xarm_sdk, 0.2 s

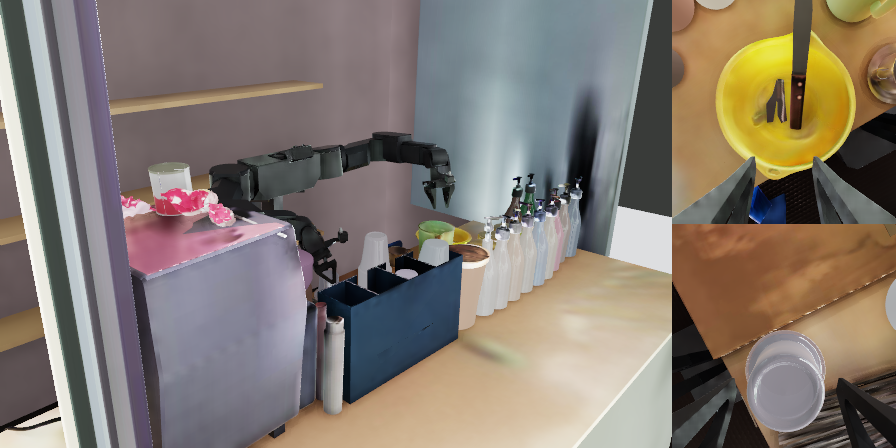R 423 -80 81, 18 37 -91, 89 -45 0, 78. L 417 477 170, 28 -15 -95, -50 -87 -1, 44. Base. Camera 1589 -1185 829, -67 66 -34, 70 72 0
right.set_servo_cartesian([422.5, -79.9, 80.7, -179.7, -24.6, 63.3])
right.set_gripper_position(664)
left.set_servo_cartesian([417.3, 476.7, 169.5, -179.6, -18.4, -30.1])
left.set_gripper_position(377)
base.move(0.0, 0.0, 0.0)

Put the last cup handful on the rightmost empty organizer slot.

right.set_servo_cartesian([422.3, -80.0, 80.3, -179.7, -24.6, 63.3])
right.set_gripper_position(633)
left.set_servo_cartesian([417.5, 476.9, 169.3, -179.5, -18.3, -30.2])
left.set_gripper_position(371)
